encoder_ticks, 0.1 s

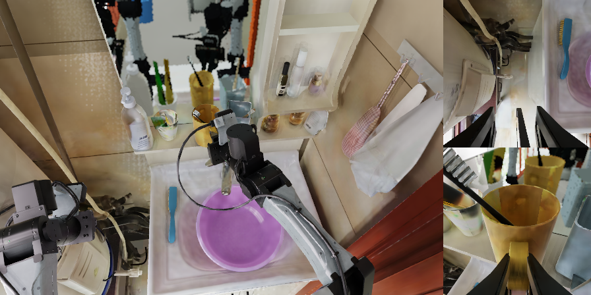R joints 25 94 97 -21 5 2, 470 -48 378, 89 31 -32, 33 -94 0, 16. L joints 14 77 98 -83 7 11, 278 298 309, 47 -1 -88, 2 -100 2, 38. Camera -26 2 958, 61 -8 -79, -13 -99 0
2330,3122,3150,1807,2108,2068,16,2205,2928,3164,1102,2129,2173,38

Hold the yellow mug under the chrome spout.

2382,2962,3015,1798,2159,2078,0,2205,2928,3164,1102,2129,2173,37
